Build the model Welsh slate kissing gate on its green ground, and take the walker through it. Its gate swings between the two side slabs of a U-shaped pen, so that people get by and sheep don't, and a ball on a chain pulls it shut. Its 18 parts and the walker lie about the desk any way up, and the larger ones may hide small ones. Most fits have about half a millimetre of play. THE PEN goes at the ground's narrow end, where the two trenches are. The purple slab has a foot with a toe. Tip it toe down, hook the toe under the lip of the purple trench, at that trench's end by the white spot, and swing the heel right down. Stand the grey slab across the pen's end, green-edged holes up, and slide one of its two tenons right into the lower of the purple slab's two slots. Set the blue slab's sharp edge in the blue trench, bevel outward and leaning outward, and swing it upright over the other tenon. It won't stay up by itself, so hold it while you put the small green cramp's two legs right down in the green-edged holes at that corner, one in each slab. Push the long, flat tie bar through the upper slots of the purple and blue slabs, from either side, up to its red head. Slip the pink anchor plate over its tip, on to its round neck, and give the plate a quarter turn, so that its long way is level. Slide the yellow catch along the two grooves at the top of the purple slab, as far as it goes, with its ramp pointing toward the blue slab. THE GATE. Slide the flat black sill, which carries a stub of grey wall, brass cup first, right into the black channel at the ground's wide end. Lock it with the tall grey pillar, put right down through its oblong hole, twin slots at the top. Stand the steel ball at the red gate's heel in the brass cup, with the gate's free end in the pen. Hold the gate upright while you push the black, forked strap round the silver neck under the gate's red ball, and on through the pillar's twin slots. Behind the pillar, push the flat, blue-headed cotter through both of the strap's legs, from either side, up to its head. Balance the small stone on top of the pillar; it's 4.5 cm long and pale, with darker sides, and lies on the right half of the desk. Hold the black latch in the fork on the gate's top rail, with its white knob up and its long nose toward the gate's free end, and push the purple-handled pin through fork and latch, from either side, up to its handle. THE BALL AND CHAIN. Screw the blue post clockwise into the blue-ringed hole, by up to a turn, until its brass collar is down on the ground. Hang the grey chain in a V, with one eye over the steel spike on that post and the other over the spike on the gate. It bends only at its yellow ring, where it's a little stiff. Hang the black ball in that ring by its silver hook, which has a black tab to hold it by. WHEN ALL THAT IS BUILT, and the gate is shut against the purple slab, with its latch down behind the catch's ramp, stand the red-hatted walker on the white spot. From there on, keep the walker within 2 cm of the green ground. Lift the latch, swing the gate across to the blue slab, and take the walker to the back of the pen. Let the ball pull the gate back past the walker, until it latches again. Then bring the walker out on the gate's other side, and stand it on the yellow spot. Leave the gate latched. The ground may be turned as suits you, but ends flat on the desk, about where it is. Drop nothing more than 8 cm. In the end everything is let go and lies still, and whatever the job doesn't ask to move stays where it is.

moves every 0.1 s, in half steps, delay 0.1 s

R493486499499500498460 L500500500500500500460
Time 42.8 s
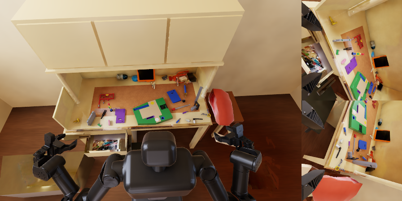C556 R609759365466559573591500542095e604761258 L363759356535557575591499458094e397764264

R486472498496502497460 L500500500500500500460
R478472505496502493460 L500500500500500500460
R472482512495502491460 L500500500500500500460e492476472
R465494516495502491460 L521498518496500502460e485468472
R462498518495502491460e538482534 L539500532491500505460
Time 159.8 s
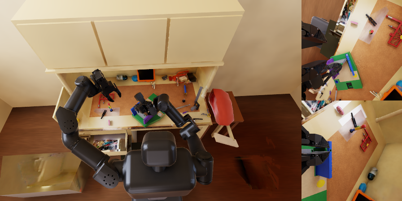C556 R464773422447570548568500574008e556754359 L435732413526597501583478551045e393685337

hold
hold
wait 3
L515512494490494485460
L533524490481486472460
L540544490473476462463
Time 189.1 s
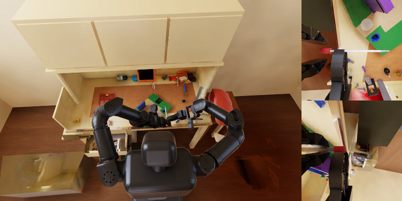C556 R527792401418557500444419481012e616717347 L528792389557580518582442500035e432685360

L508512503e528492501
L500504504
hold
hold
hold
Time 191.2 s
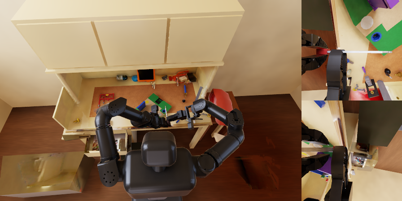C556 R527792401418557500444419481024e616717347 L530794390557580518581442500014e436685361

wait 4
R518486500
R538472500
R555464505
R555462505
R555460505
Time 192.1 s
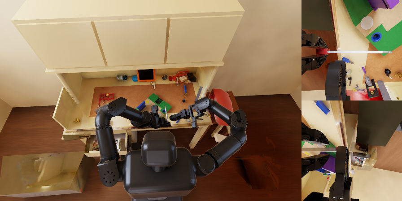C556 R534787400418557499444419481025e619715344 L530795390557580518581442500014e436685361

R555460505
R555460505
R556460503
R555460505
R555460505
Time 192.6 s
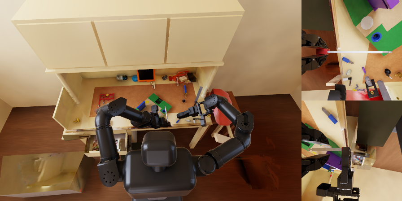C556 R547777400418557499444419481025e622711340 L530795390557580518581442500014e436685361

R555460505
R555460505
R550464505
R547466503
R528480501
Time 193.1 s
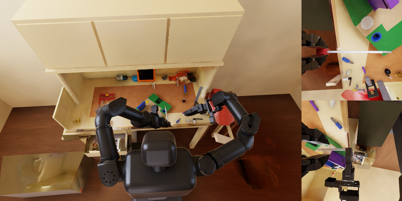C556 R560769400418557499444419481025e624708337 L530795390557580518581442500014e436685361

R509490504
hold
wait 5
R483494507497502508500 L488482499498492501490
R466490513493502517500 L478464500497486499490
R442510519491504525500 L469442496495476498490
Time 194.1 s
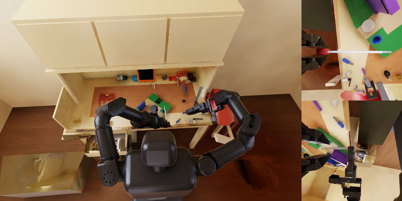C556 R560765402416554500447417482025e623708338 L528793389556581519582442504014e434683359

R429530524488504529500 L462434488490470498490
R418550520486504530500 L470420459489474501490
R413554523486504530500 L475410439489478506490
R417560518485504528500 L495414421493490513490
R422560518486502525500 L506424420495498516490
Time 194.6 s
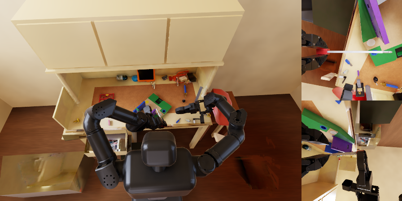C556 R540771408404529499472404492025e615716348 L520777380548585523580447529014e426672351

R441552513490502519500 L518444430496500522490
R455544510493502513500 L523458445498500526490
R470538507496502509500 L524496472489484531490e580494515
R471538504497502506500 L517528498479464533490e596526538
R487526500 L502562499471452531490
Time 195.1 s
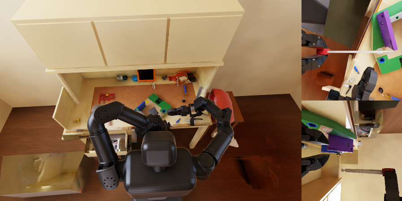C556 R526781412401514499486401498025e605726356 L522770367524595518586471542014e437664347

R497512499 L487576500469450527490
L475574500475458522490e541574548
L473566500482468516490e512590553
L483550498488484506490
L488536504494496501490
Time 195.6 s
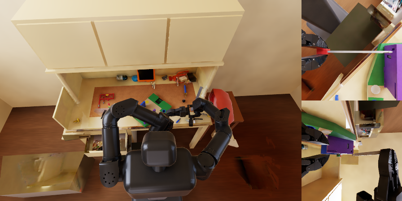C556 R525783412401513499487401499025e603728356 L517786367500600502569499573014e451679358

L493516508
L497506506e490516507
L502498504e492514506
hold
hold
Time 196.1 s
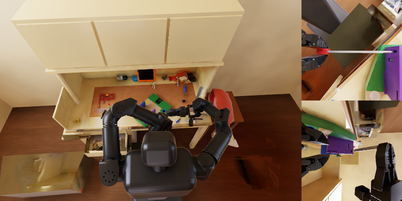C556 R525784412401514499486401499025e603728356 L516790368500600500568500573014e450684361

hold
hold
L496498505
L490500507
L492500506
L495500503e489512506
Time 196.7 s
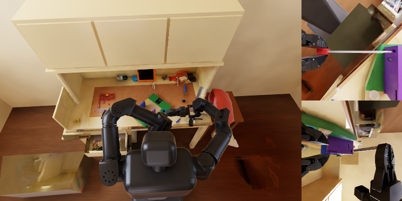C556 R525784412401514499486401499025e603728356 L515790369500600500568500573014e448684361

L495500503e486518507
L496502502
L495502503
L494500505
L492502506e483520507
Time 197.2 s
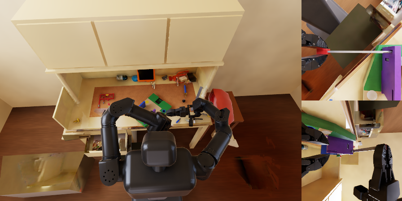C556 R525784412401514499486401499025e603728356 L514789369500600500568500573014e446686362

L492502506e481524507
hold
hold
hold
hold
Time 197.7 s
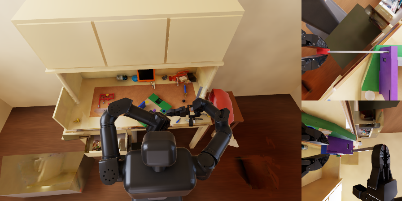C556 R525784412401514499486401499025e603728356 L512790370500600500568500573014e443689363

L487500514
L473500526
L464502535
L464500535
L465500536e461510498
L463500537e461514498
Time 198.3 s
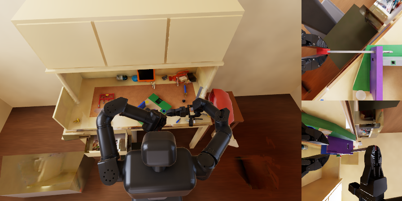C556 R525784412401514499486401499025e603728356 L506790376500600500569500573014e437688362

L466502534
L466502534
L465500536
L463500537
L467500533
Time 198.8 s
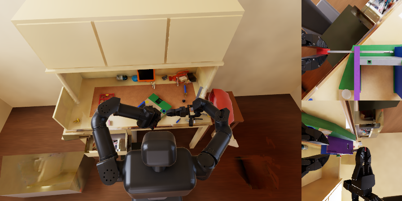C556 R525784412401514499486401499025e603728356 L498790384500600499569501573014e429690361

L473500530
L484500517
L494500510
L498500505
L499500503
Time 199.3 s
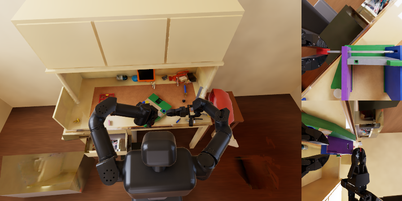C556 R525784412401514499486401499025e603728356 L493790388500600500568500573014e426690360

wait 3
L497500504
L496500505502498499490
L496500505
L496500502
L496500502
L494500505
L492500506
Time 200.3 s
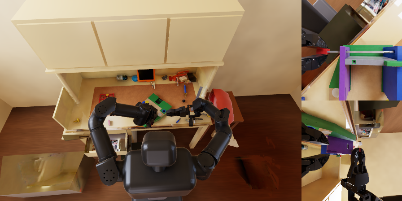C556 R525784412401514499486401499025e603728356 L493790389500600500568500574014e425690360

L492500506
L492500506
L492500506
L492502506
L494502505
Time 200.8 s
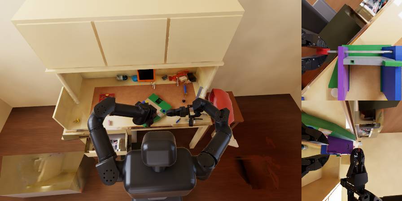C556 R525784412401514499486401499025e603728356 L492790390501600500568500573014e424690360

L494502505
L494500505
L494500505
L494502505
L496502505
L496500505
L496500505
L496502505
L496502505
L496500505
L496500505
L503500496
L511500490498500501490
L511500490
L507498492
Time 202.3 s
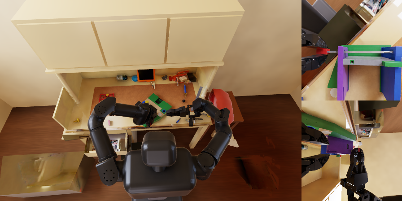C556 R525784412401514499486401499025e603728356 L492790390500600500568500574014e425690360

L506498495
L506498495
L505498493
L505498493
L504498495
L504500495
L503500496
hold
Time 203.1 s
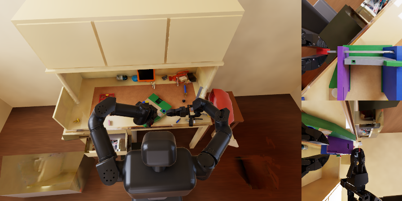C556 R525784412401514499486401499025e603728356 L493790389500600500568500574014e425690360

hold
hold
L499502498
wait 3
L496502502
L493502504
L492502506
L492500506
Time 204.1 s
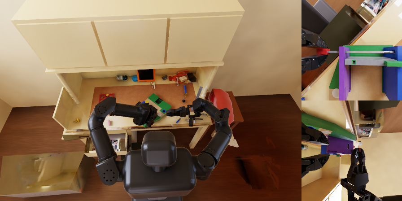C556 R525784412401514499486401499025e603728356 L492790389500600499568500573014e425690360

L490500507
L489502508
L490502507
L492502506
L493502504
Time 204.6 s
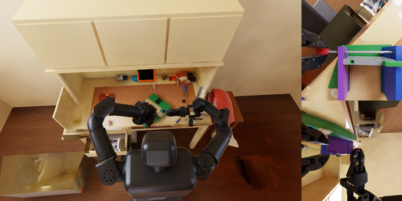C556 R525784412401514499486401499025e603728356 L492790390501600499568500573014e424690360

L493502504
L495502503
L495502503
L495502503
L495502503
L495502503
L495502503
L495502503
L495500503
L495500503
L503500496500498500490
L511498490
L511498490
L510498493
L507498496
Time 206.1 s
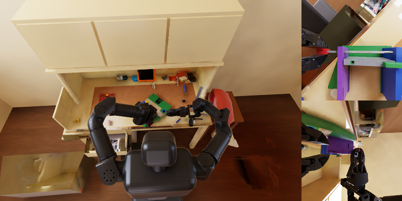C556 R525784412401514499486401499025e603728356 L492790389500600500567500574014e425690360

L507498496
L507498496
L505498497
L504498498
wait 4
L499502498
L497504499
L497504499
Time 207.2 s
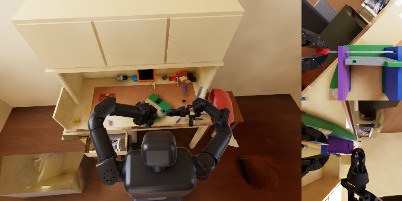C556 R525784412401514499486401499025e603728356 L493790389501600499568500574014e425690360

L497504499
L495502503
L492502506
L489502508
L487502509
L487502509
L487504509
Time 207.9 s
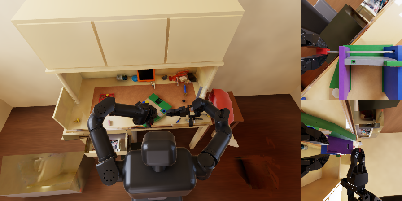C556 R525784412401514499486401499025e603728356 L492790389501600499568500573014e424690360

L489504508
L490504507
L490502507
L491502505
L491504505
L493504504
L493502504
L493502504
L493502504
L493502504
L493502504
L493502504
L493502504
L493502504
L493502504
L501502497
L509500491
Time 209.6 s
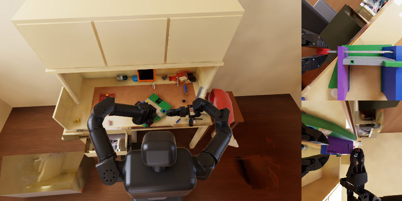C556 R525784412401514499486401499025e603728356 L492790390501600499568500573014e424690360

L507498492
L507498492
L505498497
L505498497
L505498497
L505498497
L504500498
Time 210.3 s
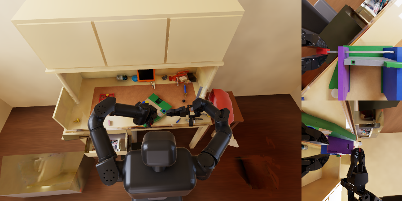C556 R525784412401514499486401499025e603728356 L492790389500600499568500574014e425690360

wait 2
L496500502500502500490
L492500502
L489500506
L489500506
L490500507
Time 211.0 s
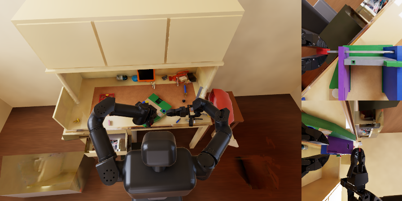C556 R525784412401514499486401499025e603728356 L492790389501600499568500573014e424690360

L489500508
L490500507
L492502506
L493502504
L493502504
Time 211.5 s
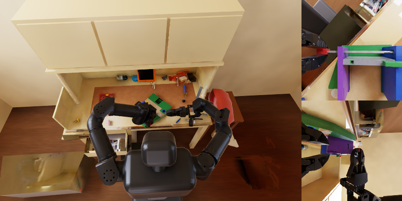C556 R525784412401514499486401499025e603728356 L491790390501600499569500573014e423690359

L493502504
L493502504
L494500505
L494500505
L493500504
L495500503
L495502503
L495502503
L495502503
L495500503
L495500503
L497500504
L497500504
L496500502
L496500502
L496500502
L497500504
L504500498
L510498493499500498490
L510496493
L508496494
L509498495
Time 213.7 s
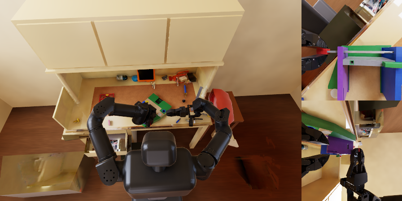C556 R525784412401514499486401499025e603728356 L491790390501600499568500573014e423690359

L509498495
L509498495
L507498496
L505498497
L504498498
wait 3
R497486515499506494500
R493470531497510490500
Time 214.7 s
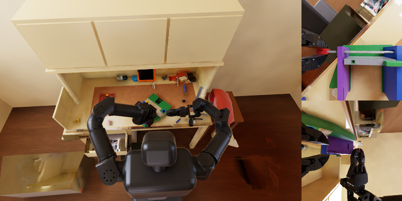C556 R525784412401515500485401500025e603728356 L492789389502600499568500573014e423690359

R486462541498514488500
R475472547497516486500
R470476550496518484500
R465478554497520481500
R462482556497520481500
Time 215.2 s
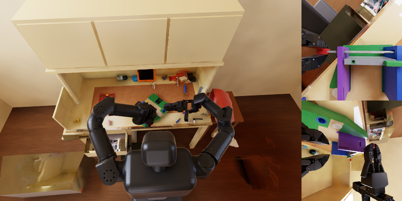C556 R521778422404526512474404506025e605723356 L492789389502600499569500573014e423690359

R459484555496522479500
R454488558496522479500
R451486557494522480500
R445494567494524476500
R439496573494526476500
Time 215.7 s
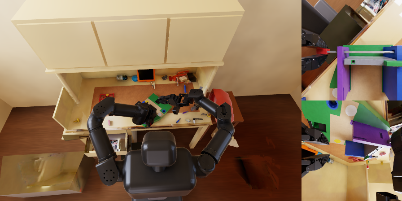C556 R510776441418547532458412520025e602718359 L492789389502600499569500573014e423690359

R446506556495518482500
R457514538498512488500
R483510524499508494500
R494504505
hold
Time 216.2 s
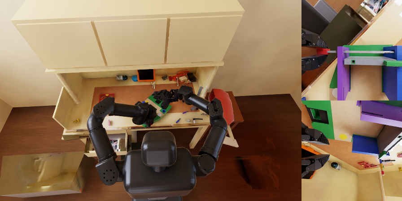C556 R500777451428557540450418528025e593716364 L492789389502600499569500573014e423690359

hold
hold
L501500497498500496490
L501498497496500493490
L500500500497500495490
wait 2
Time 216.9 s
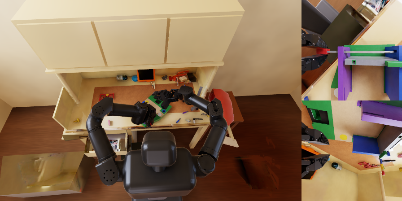C556 R500777451428557540450418528025e593716364 L492789389504600497569499572014e422690359

hold
hold
L499500503500498500490
L500500504
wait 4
L500500500500498500490
hold
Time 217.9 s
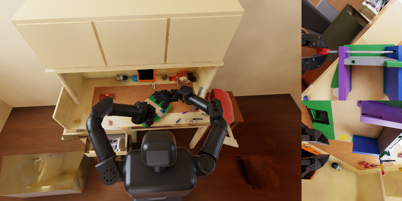C556 R500778451428557540450418528025e593716364 L492789389505600497568499573014e422691359

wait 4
L496500502
L493500504
L492500506
L489500510
L489500510
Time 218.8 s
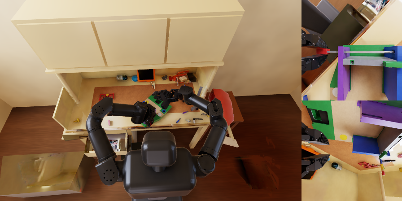C556 R500778451428557540450418528025e593716364 L492789390505600497568499573014e421691359

L489500510
L492502506
L494502505
L495500503
L495500503
L495500503
L496500502
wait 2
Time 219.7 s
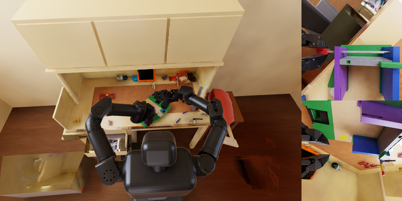C556 R500778451428557540450418528025e593716364 L491789391505600497568499574014e420691359

hold
L494500505
L489500510
L486500512
L486500512
L487500514
L487500514
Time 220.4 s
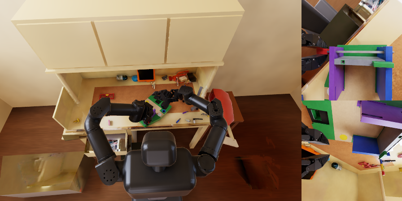C556 R500778451428557540450418528025e593716364 L488789393505600497568499573014e419691358

L486500512
L486500512
L493500508
L494500505
L496500505
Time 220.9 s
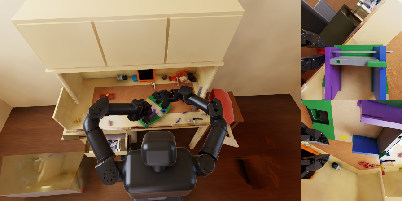C556 R500778451428557540450418528025e593716364 L486789395505600496568499573014e417691358

L496500505
L496500505
L496500505
L496500505
L496500505
L496500505
L496500505
L496500505
L496500505
L497500504
L497500504500498500514
L497500504500498500514
L497502504500498500512
L503502496500500500506
L503500496
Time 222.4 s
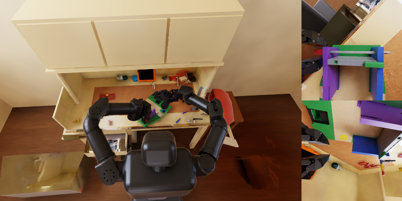C556 R500778451428557540450418528025e593716364 L485789396505600497567499574025e417691358

L503500496
hold
hold
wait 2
L501478502
L499456503
